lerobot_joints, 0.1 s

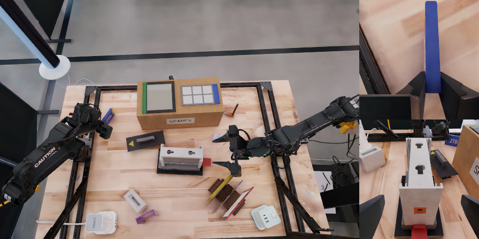R joints 21 56 33 -4 23 12, -52 -133 196, 8 90 -43, 100 -8 1, 79. L joints 61 27 11 -39 0 0, 152 376 43, 51 -28 -81, -48 -88 0, 12. Camera -291 9 1034, 41 -1 -91, -3 -100 -1
{"right_j1.pos": 20.9, "right_j2.pos": 56.0, "right_j3.pos": 32.5, "right_j4.pos": -4.4, "right_j5.pos": 23.4, "right_j6.pos": 11.6, "right_grip.pos": 98, "left_j1.pos": 60.7, "left_j2.pos": 26.7, "left_j3.pos": 11.4, "left_j4.pos": -39.2, "left_j5.pos": -0.1, "left_j6.pos": 0.3, "left_grip.pos": 15}

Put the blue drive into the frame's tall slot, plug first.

{"right_j1.pos": 20.9, "right_j2.pos": 56.0, "right_j3.pos": 32.5, "right_j4.pos": -4.4, "right_j5.pos": 23.4, "right_j6.pos": 11.6, "right_grip.pos": 100, "left_j1.pos": 61.2, "left_j2.pos": 26.4, "left_j3.pos": 11.7, "left_j4.pos": -39.7, "left_j5.pos": 0.2, "left_j6.pos": 0.6, "left_grip.pos": 0}
